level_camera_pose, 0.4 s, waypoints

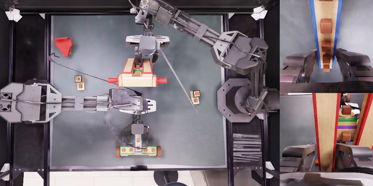R 31 670 135, 0 63 -77, -100 2 1, 31. L -2 822 -23, 0 100 -5, -100 0 -1, 31. Camera 846, 1 100 4, 100 -1 0
R508668284500563423400502501031 L500706244500600495400500499031

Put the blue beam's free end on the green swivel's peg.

R508665283500562422400500500000 L499701244499600504400499499000
